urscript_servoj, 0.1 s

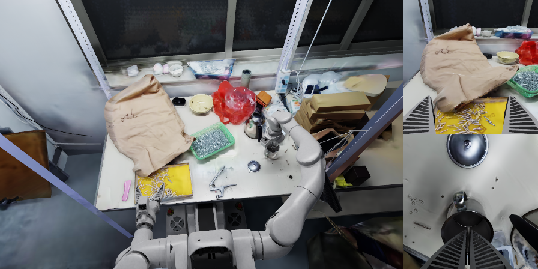R joints 17 -46 -131 -61 0 19 58, 620 -431 93, 14 -18 -97, 81 58 0, 3. L joints 168 44 -22 -162 -40 7 36, 361 269 221, 93 2 -37, 2 -100 -1, 119. Camera -136 13 1378, 56 -1 -83, -7 -100 -3
servoj([0.2937, -0.8025, -2.2873, -1.0723, -0.0042, 0.3260, 1.0146]) # right
rq_move(248) # right
servoj([2.9304, 0.7665, -0.3830, -2.8341, -0.6934, 0.1154, 0.6345]) # left
rq_move(3) # left

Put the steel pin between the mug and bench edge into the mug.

servoj([0.2647, -0.7883, -2.2882, -1.0497, -0.0070, 0.3193, 0.9966]) # right
rq_move(254) # right
